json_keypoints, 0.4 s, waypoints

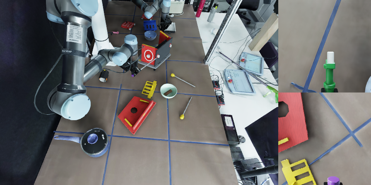R 318 -372 177, 4 3 -100, -78 62 -1, 19. L 562 354 73, 1 -1 -100, -94 -34 -1, 15. Camera 404 -1125 1024, -3 57 -82, 100 7 1
{"right": {"points": [312.9, -375.5, 297.2, 333.1, -384.0, 177.6, 302.4, -359.6, 177.2]}, "left": {"points": [561.0, 354.8, 193.0, 545.7, 348.1, 73.0, 578.3, 359.9, 73.2]}}

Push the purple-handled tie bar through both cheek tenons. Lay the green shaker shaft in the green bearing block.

{"right": {"points": [326.4, -387.4, 298.3, 339.2, -389.6, 178.6, 323.0, -377.5, 178.3]}, "left": {"points": [561.2, 355.9, 193.3, 552.7, 350.5, 73.3, 571.6, 357.4, 73.3]}}
